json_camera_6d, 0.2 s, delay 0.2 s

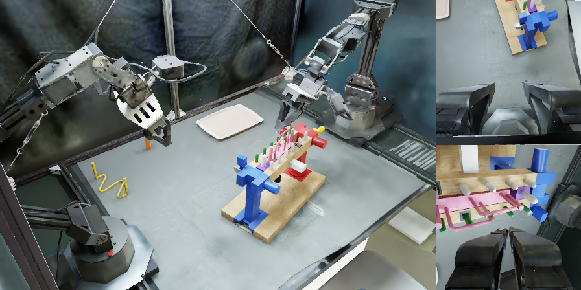R 150 -43 906, -46 84 30, -49 4 -87, 0. L -116 -18 765, 40 54 74, 54 51 -67, 35. Camera 755, 0 -80 -60
{"right": {"position": [0.150, -0.043, 0.906], "rotation": [0.740, 0.547, -0.392, -0.493, 0.045, -0.869], "gripper": 0.000}, "left": {"position": [-0.116, -0.018, 0.765], "rotation": [0.743, -0.663, 0.087, 0.538, 0.515, -0.667], "gripper": 0.035}}

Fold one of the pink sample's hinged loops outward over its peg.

{"right": {"position": [0.145, -0.034, 0.908], "rotation": [0.738, 0.547, -0.395, -0.495, 0.041, -0.868], "gripper": 0.000}, "left": {"position": [-0.116, -0.012, 0.768], "rotation": [0.752, -0.651, 0.101, 0.535, 0.514, -0.670], "gripper": 0.036}}
